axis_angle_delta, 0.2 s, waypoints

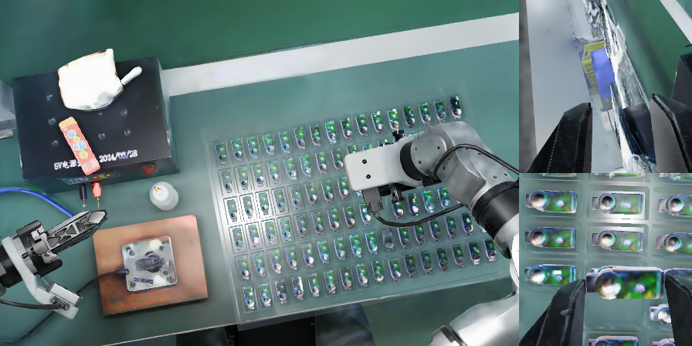R 265 -174 71, -1 46 -89, 100 6 2, 32. L 258 177 197, 34 -92 -20, 9 24 -97, 21. Camera 142 -1 1101, 15 -3 -99, -17 -99 0

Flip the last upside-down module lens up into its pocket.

right position: 0.3 -2.6 -2.5; rotation: -0.96 0.12 -0.24 13.8; gripper: 0.0
left position: -0.2 -0.1 -0.3; rotation: -0.18 0.97 0.18 0.9; gripper: 1.9
